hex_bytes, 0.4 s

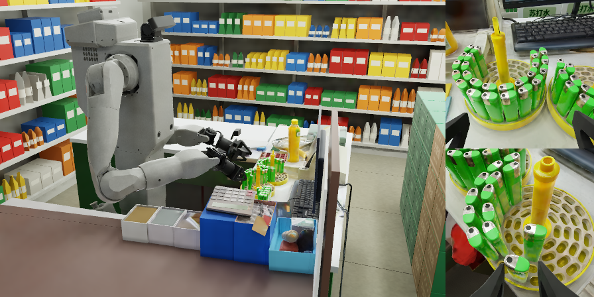R 89 795 1805, 66 62 43, 51 5 -86, 29. L 116 758 1975, 87 36 -32, -35 2 -94, 89. Camera 877, 0 34 94, 100 0 0

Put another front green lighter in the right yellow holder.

84D82370B7DA7FB80EAB3800800800800800800031
